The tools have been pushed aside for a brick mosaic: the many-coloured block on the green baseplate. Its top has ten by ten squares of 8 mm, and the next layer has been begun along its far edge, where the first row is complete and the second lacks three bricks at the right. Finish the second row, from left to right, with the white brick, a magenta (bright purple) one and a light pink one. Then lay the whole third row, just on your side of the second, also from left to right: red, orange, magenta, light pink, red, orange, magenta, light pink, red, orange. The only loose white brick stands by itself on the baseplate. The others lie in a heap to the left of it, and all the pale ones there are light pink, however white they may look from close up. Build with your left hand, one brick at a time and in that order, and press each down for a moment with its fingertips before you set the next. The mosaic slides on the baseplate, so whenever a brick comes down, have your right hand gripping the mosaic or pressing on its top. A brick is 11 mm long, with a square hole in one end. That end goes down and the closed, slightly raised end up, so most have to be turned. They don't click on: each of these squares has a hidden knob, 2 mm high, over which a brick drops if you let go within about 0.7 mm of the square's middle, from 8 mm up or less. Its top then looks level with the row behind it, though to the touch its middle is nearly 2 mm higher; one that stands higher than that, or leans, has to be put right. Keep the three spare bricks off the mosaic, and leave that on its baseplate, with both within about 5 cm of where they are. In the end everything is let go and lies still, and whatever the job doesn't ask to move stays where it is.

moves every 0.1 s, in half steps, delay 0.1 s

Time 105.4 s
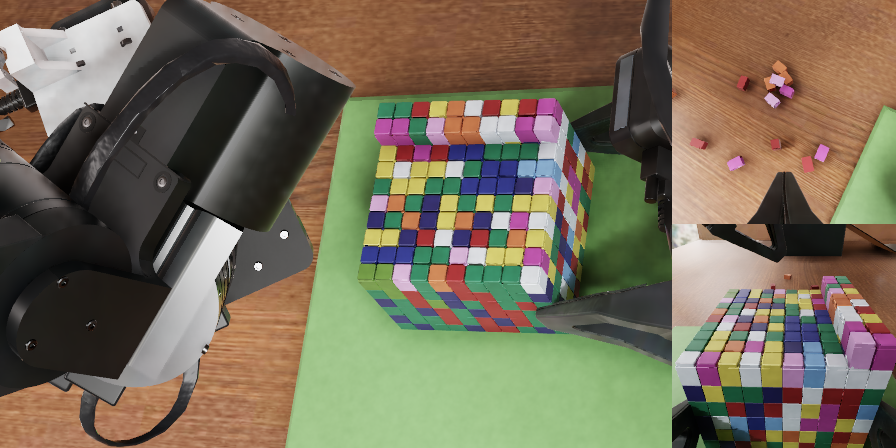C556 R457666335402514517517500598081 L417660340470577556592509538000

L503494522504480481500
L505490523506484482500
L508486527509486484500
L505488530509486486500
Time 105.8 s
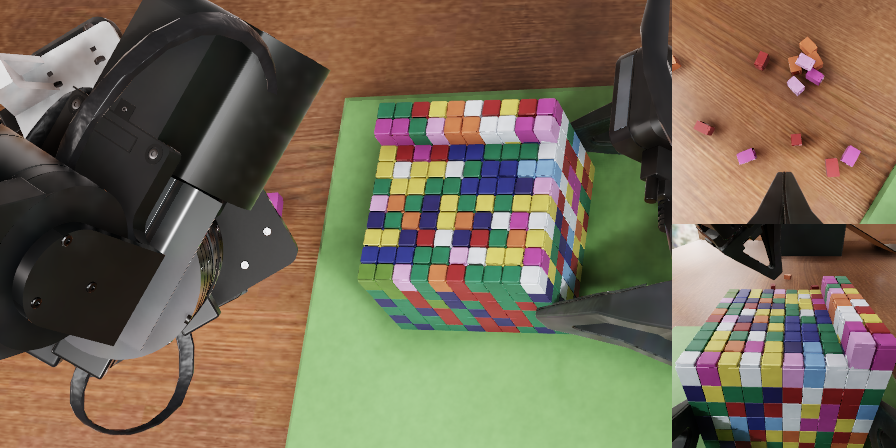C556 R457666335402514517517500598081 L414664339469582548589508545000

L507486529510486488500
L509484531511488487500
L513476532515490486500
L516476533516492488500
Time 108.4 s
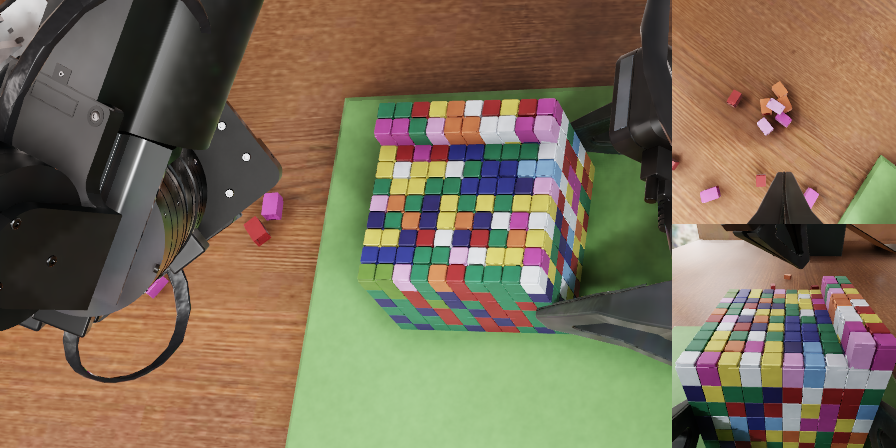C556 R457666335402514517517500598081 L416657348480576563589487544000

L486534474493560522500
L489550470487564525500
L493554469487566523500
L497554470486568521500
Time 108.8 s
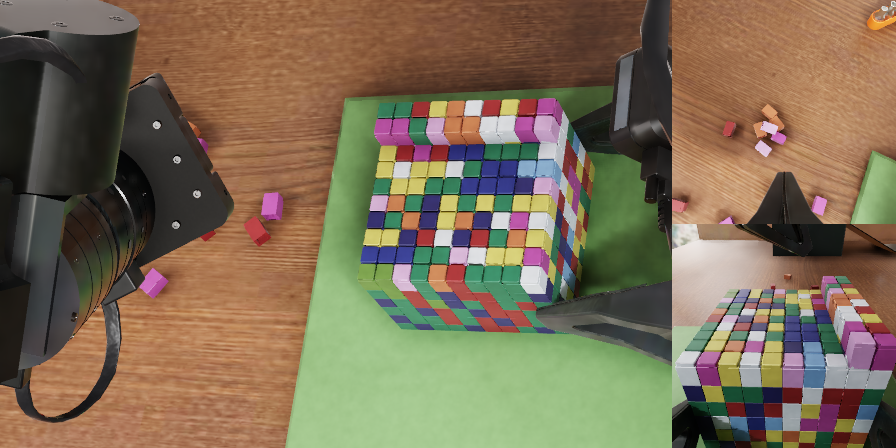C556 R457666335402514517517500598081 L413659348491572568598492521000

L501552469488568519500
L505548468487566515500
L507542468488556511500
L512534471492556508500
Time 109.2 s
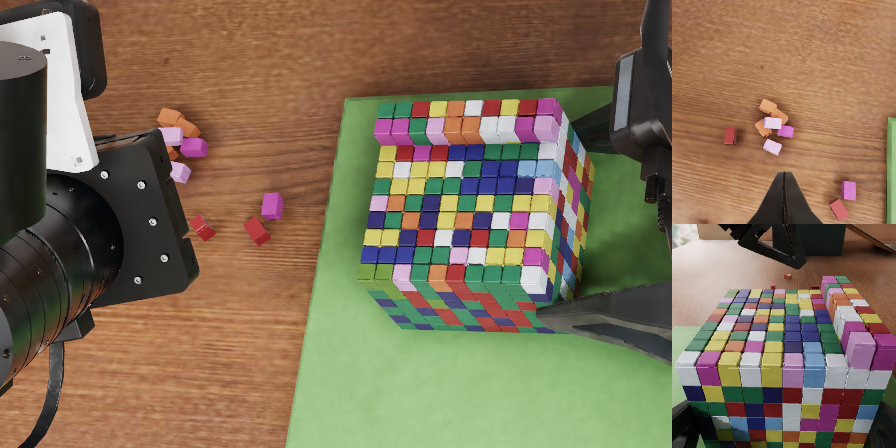C556 R457666335402514517517500598081 L411663347503573568600499496000

L512528473495560505500
L512526473497564505500
L516524472498570502500
L522522470500572500500
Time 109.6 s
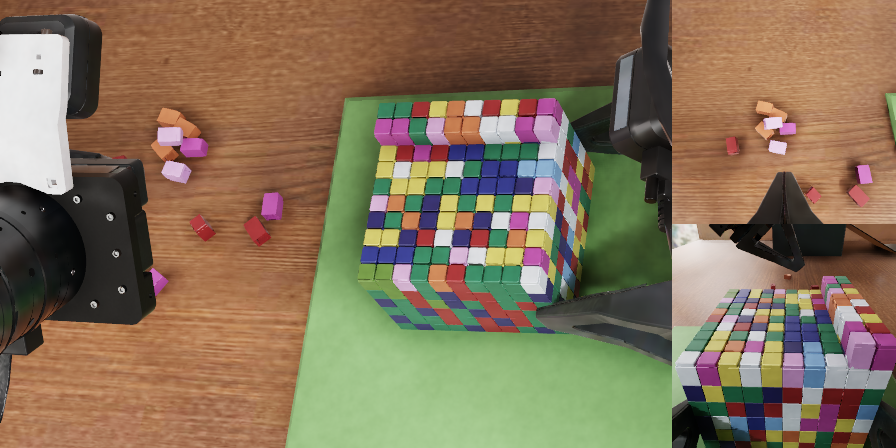C556 R457666335402514517517500598081 L409663347516572567597502475000

L524522470500574500500
L525524466500574498500
L527526465500576498500
L528522467501576496500
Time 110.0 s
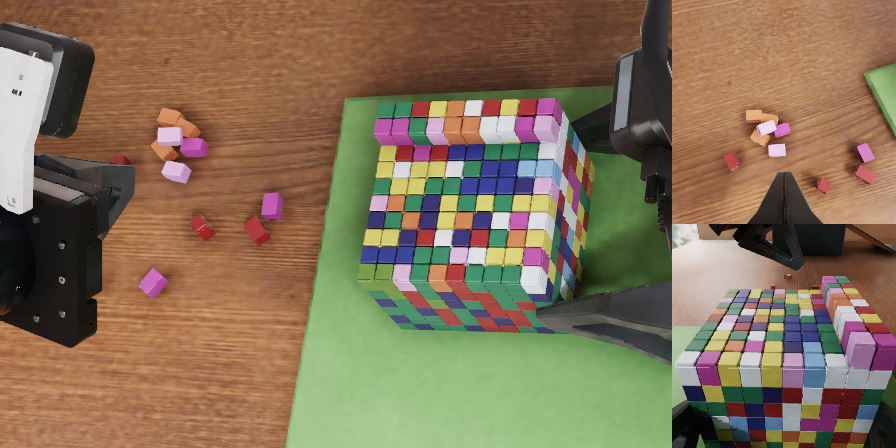C556 R457666335402514517517500598081 L408664346531571563588503453000

L532510477505576493500
L531500485508574490500
L530498487510574488500
L528496488510558488500
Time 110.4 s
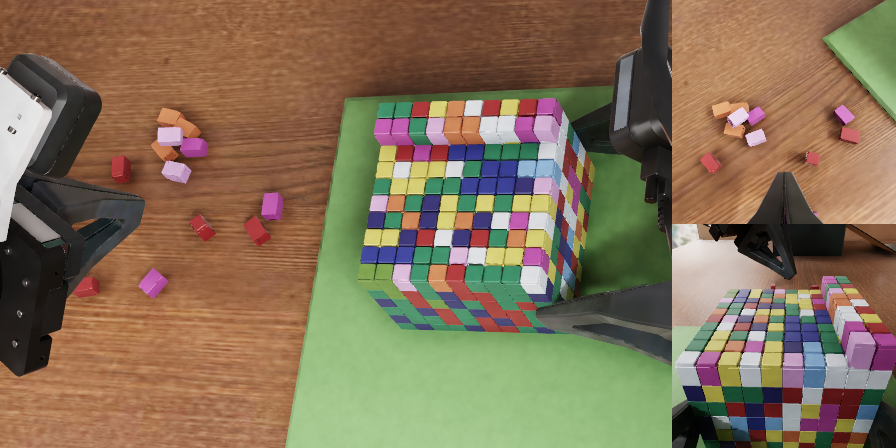C556 R457666335402514517517500598081 L408666344548573549571501429000

L528494488512540489500
L528496488508526490500
L522502487502518489500
L518504488500514490500
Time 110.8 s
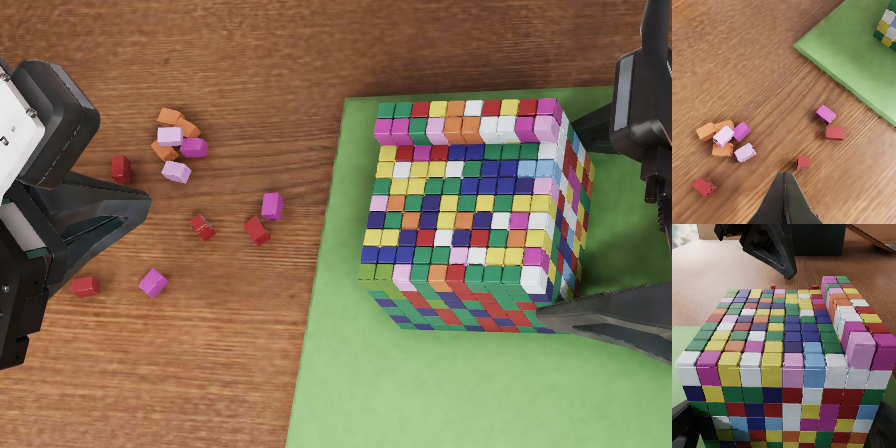C556 R457666335402514517517500598081 L409665344557570544558503419000

L518504488498512490500
L514502491498508492500
L509500494499506494500
L505500495
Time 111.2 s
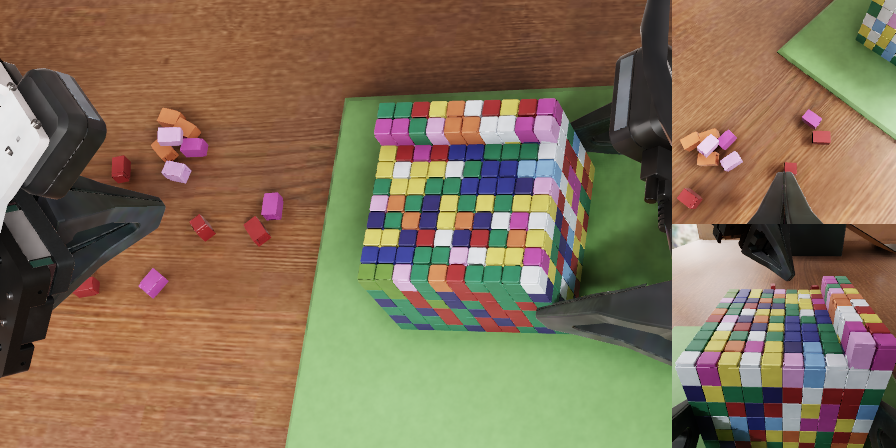C556 R457666335402514517517500598081 L411666343561568541554501416000

hold
hold
hold
hold
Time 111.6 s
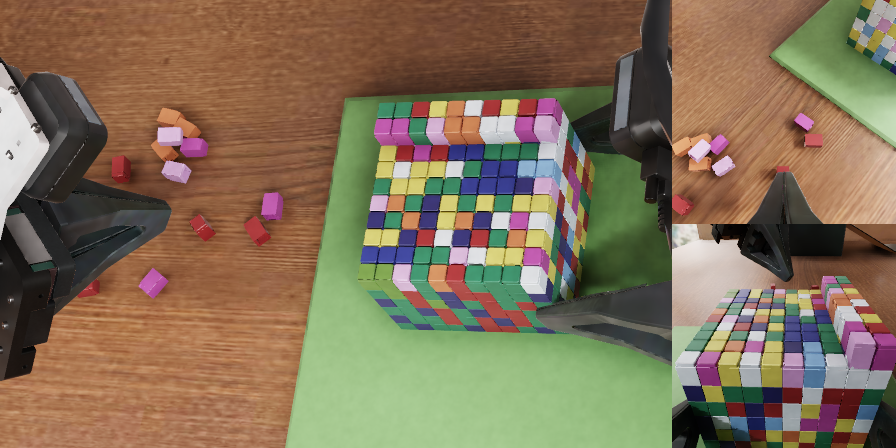C556 R457666335402514517517500598081 L411666343562567540553500415000

L505504503500500500518
L511506504500502500518
L513508505500502500512
L514506507
L514504507
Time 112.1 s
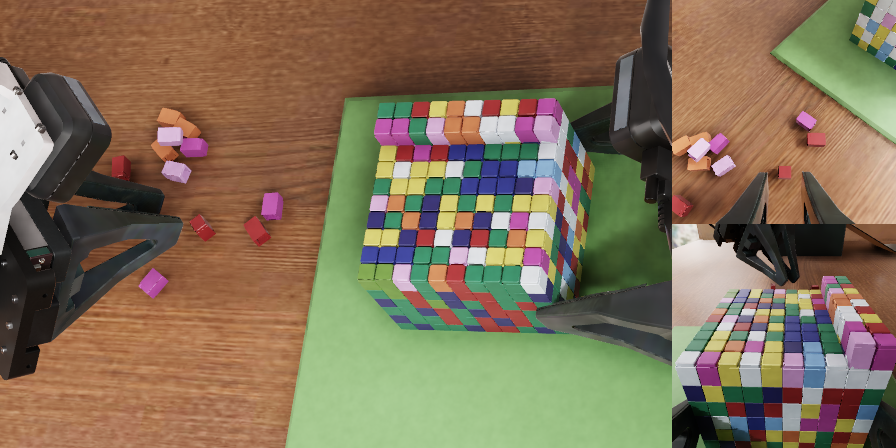C556 R457666335402514517517500598081 L411667343562567540553500415017

L515504505500502502500
L511508504
L509512504
L507514503
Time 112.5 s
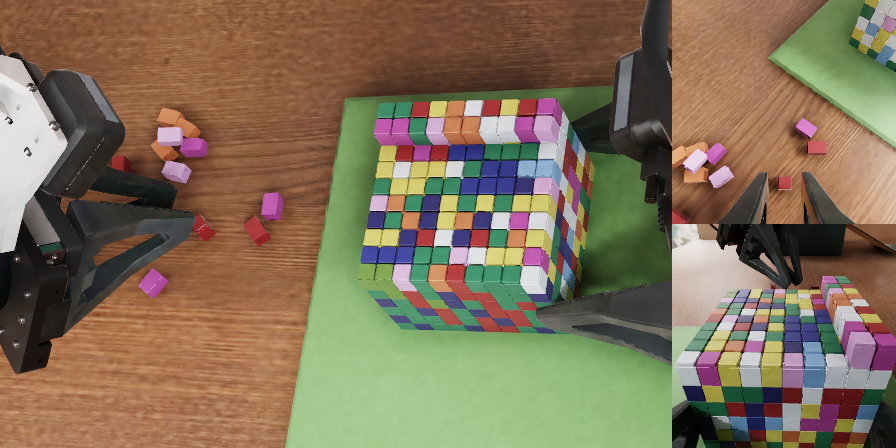C556 R457666335402514517517500598081 L412668344563567539552501415017

L506514501
L506512499
L506514499
L505514497
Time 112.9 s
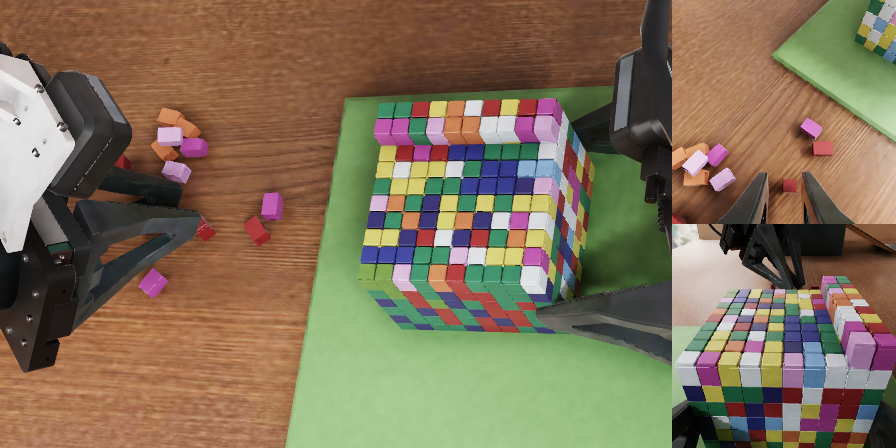C556 R457666335402514517517500598081 L412669345563567540552502415017

L505514497
L505514495
L505514495
L505512495
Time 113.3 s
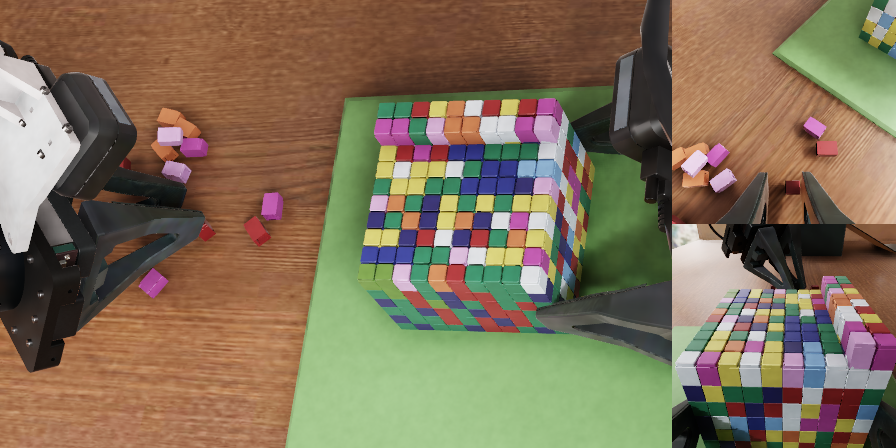C556 R457666335402514517517500598081 L412670345563567540552502415017

L505510493
L505508493
L505508493
L505508493
L505508493
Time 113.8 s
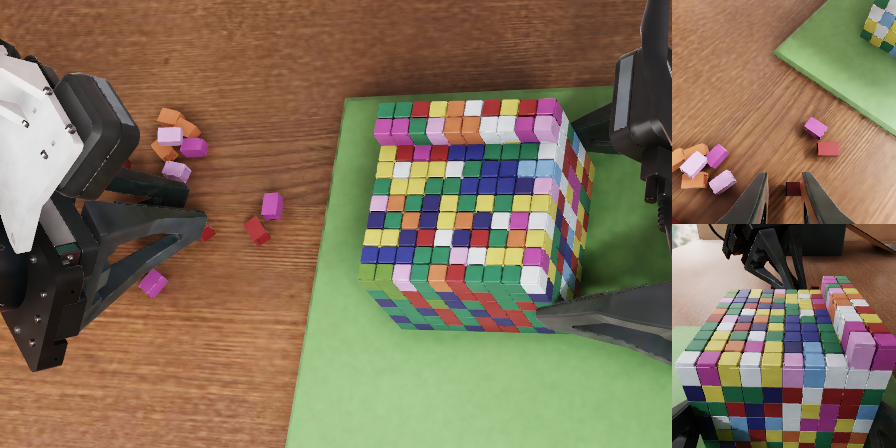C556 R457666335402514517517500598081 L413670345563567540552502414017

L502508491
L500508492
L500506492
L501504494
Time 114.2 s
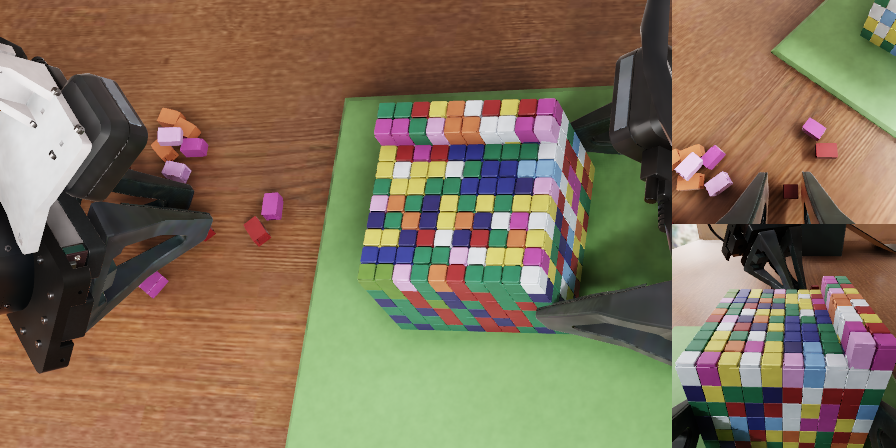C556 R457666335402514517517500598081 L413671345562568540552502415017

L501502496
hold
hold
hold
L500500500500500500488
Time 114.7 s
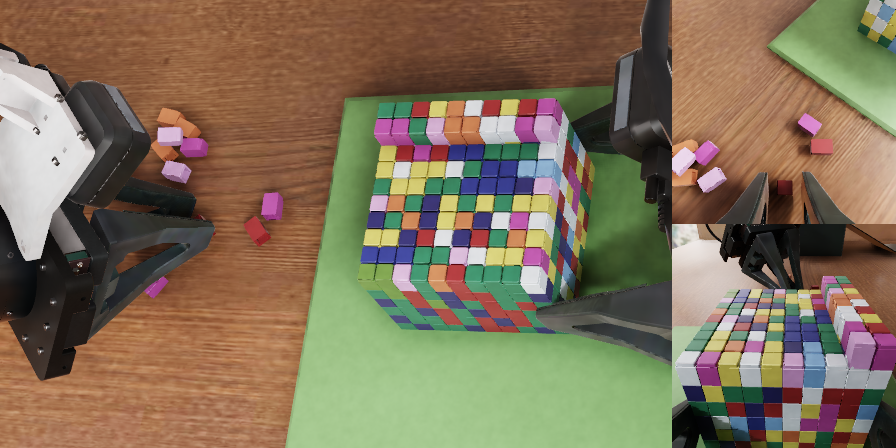C556 R457666335402514517517500598081 L413671344562568539553501415017

L500500500500500500488
hold
hold
hold
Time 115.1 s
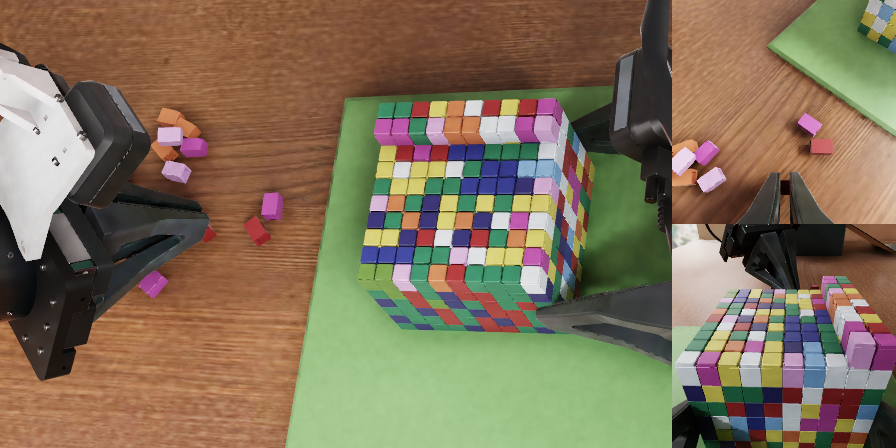C556 R457666335402514517517500598081 L413671344562568539553501415006

hold
L499466506508500500508
L501432514516500500500
L503414512516496500500
L504414509512492499500
L511430502503478497500
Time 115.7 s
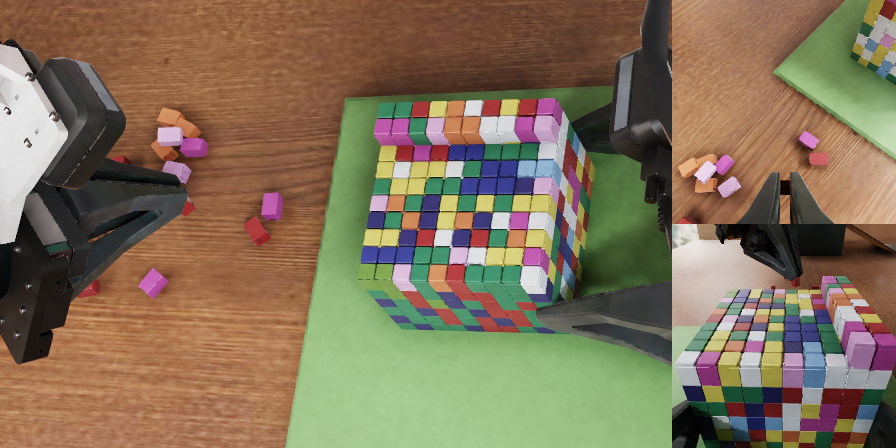C556 R457666335402514517517500598081 L414662344562566543553506415006

L514438499497466497500
L517450494493456495500
L513460493488448494500
L513474493487442495500
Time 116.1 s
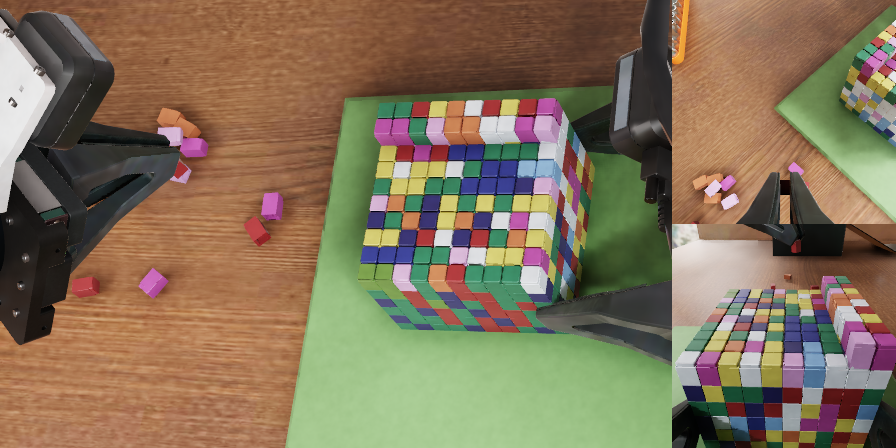C556 R457666335402514517517500598081 L418653343557565551563506422006

L512478497487440497500
L514480499491438498500
L513478501493436497500
L516484498498434498500
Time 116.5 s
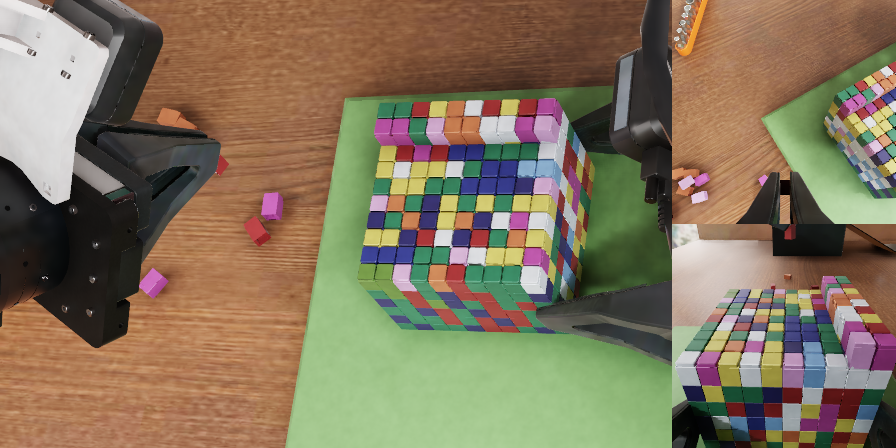C556 R457666335402514517517500598081 L427649340545567559579501439006

L516486500500432498500
L522488505502430498500
L521486512503432497500
L513478522507444496500
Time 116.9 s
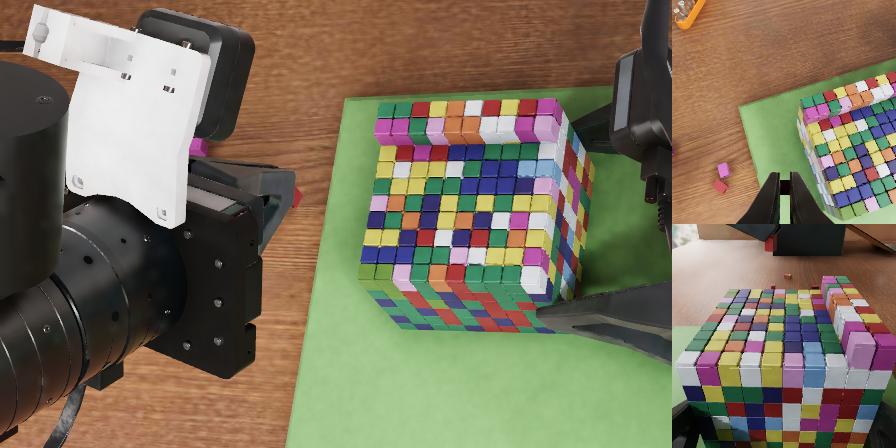C556 R457666335402514517517500598081 L434651335531570564590500457006

L510472528511454495500
L510476526511464495500
L515482523510474498500
L515482521510478498500
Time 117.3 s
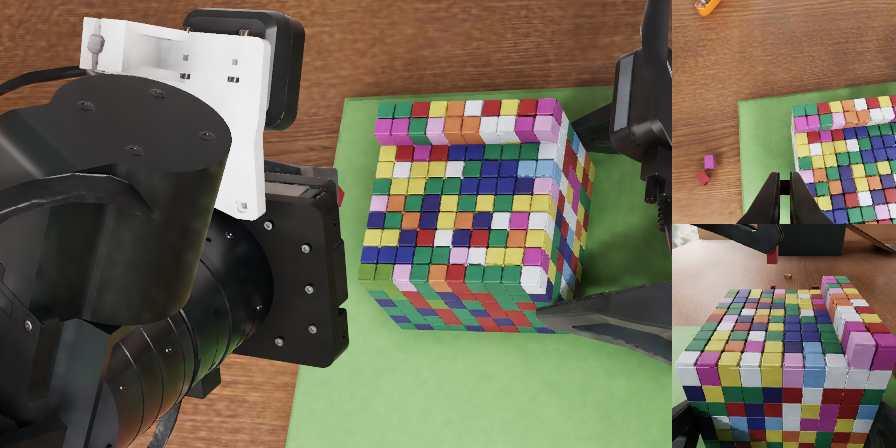C556 R457666335402514517517500598081 L438652335519569569596501473006

L515478521509482496500
L511476520509486496500
L511478520507488496500
L515480521508490498500
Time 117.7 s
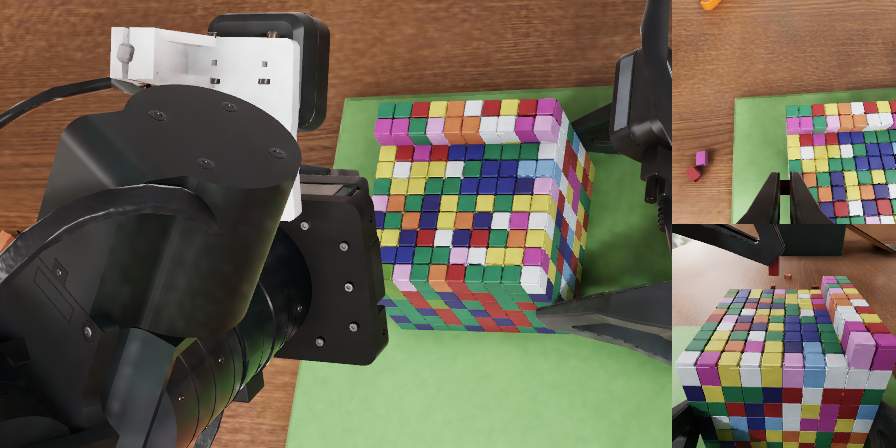C556 R457666335402514517517500598081 L440654336515569571598501479006

L519482520508492498500
L517480519508494498500
L511476520509494496500
L509474521509494496500
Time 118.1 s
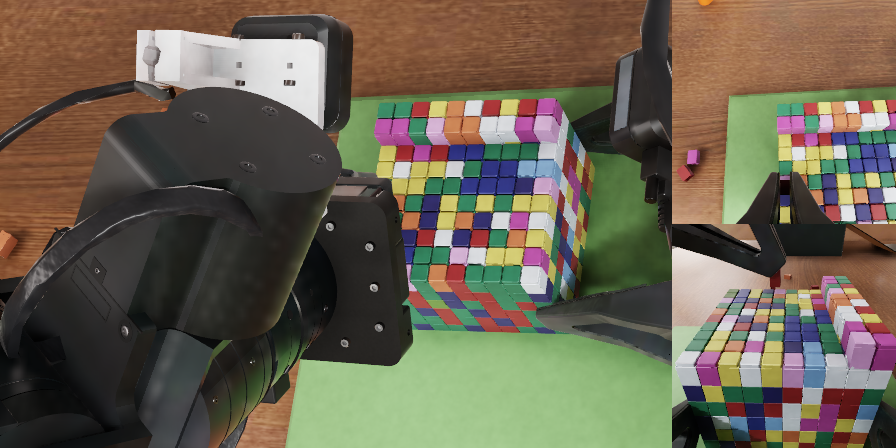C556 R457666335402514517517500598081 L441655336514569571598501480006

L506474519508494498500
L506476517508494498500
L506476517508496498500
L503482514506496499500
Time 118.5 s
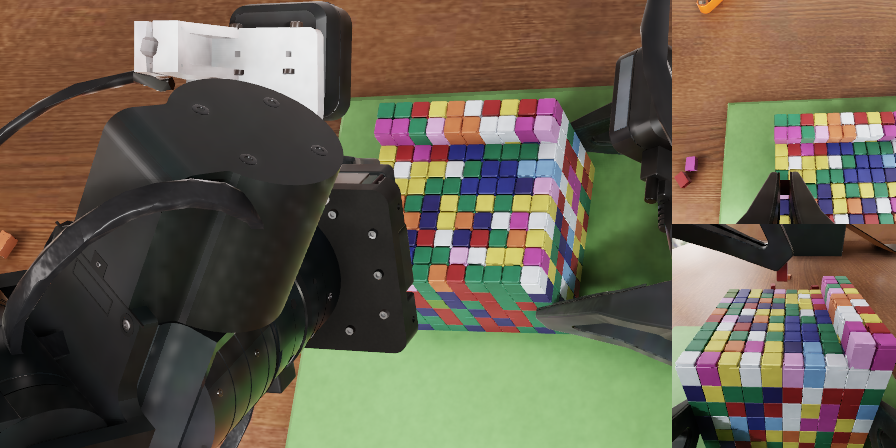C556 R457666335402514517517500598081 L442653337514568572598500481006

L502490508
L501494506
hold
hold
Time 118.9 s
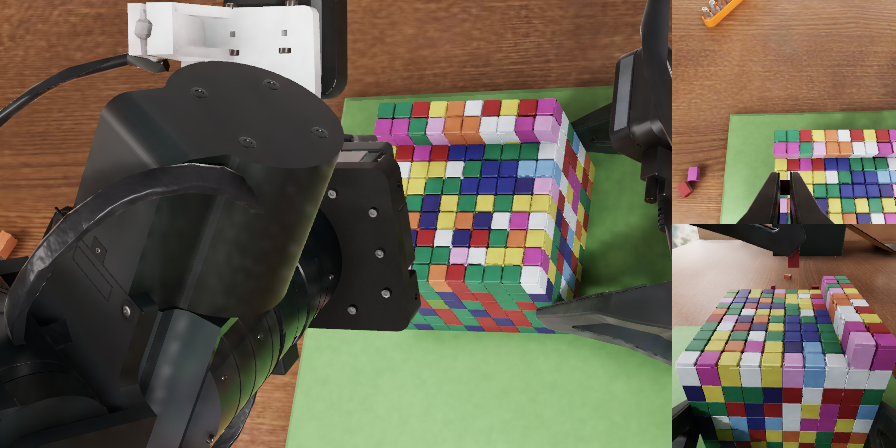C556 R457666335402514517517500598081 L442652338513566574598500482006

hold
L499504504
L498508509498498500500
L498508509
L500508508
L498508511
